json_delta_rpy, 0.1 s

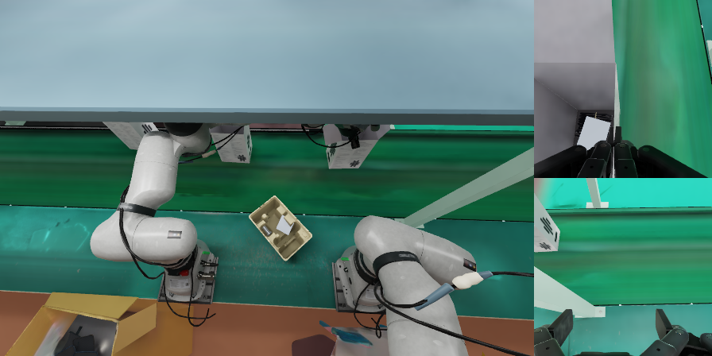R 134 -687 408, 51 -3 -86, -2 -100 2, 89. L 440 -325 197, 3 -49 -87, -100 -4 -1, 3. Camera -100 -7 901, 47 5 -88, 5 -100 -4

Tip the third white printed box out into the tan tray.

{"left": {"position": {"x": -0.5, "y": 3.4, "z": 4.0}, "rotation": {"roll": -0.1, "pitch": -0.3, "yaw": -2.7}, "grip": 0.00}}
